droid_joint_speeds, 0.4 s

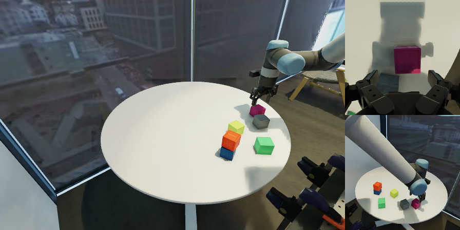R joints -217 -56 102 -135 -90 -22, 570 -259 90, 0 1 -100, -25 -97 -1, 85. Camera 194 535 569, 69 -44 -57, -57 -82 -5

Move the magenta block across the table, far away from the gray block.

[-0.01, 0.03, -0.03, -0.02, 0.00, -0.04, 0.00]
